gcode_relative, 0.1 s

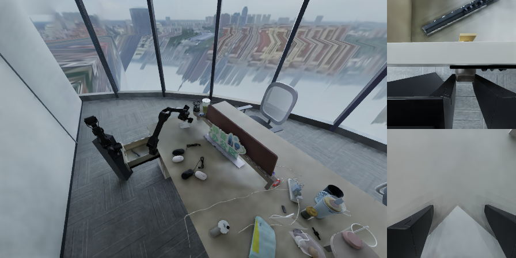R 535 -454 14, 43 -10 -90, -22 -97 0, 64. L -34 102 -142, 31 -24 -92, -66 -75 -3, 18. Camera -640 -915 991, 72 23 -66, 31 -95 0

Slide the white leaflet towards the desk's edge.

T1 G91 G1 X-5.4 Y3.1 Z-0.6 A0.1 B0.9 C-1.6 S64.3
T2 G91 G1 X0.0 Y0.0 Z0.0 A0.0 B0.0 C0.0 S12.6
